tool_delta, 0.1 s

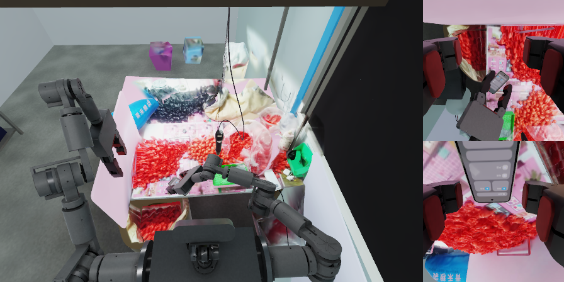R -212 1203 617, -47 82 33, -59 -1 -80, 106. L -439 867 550, -3 100 0, -6 0 100, 106. Camera 1230, 1 78 62, 100 -1 0

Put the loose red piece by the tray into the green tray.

R496500486500500500500 L500500500500500500500
